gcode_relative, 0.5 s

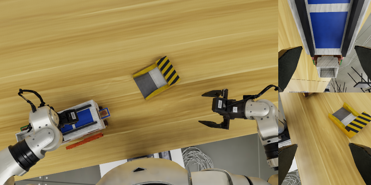R 182 -226 173, 25 67 -70, 94 -35 0, 79. L 209 233 177, -3 18 -98, -98 -18 -1, 80. Camera 126 -11 894, 19 -4 -98, -18 -98 0

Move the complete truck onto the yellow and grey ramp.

T1 G91 G1 X0.0 Y0.0 Z0.0 A0.0 B0.0 C0.0 S79.9
T2 G91 G1 X-0.4 Y-0.5 Z-13.1 A0.4 B0.0 C-0.3 S80.2
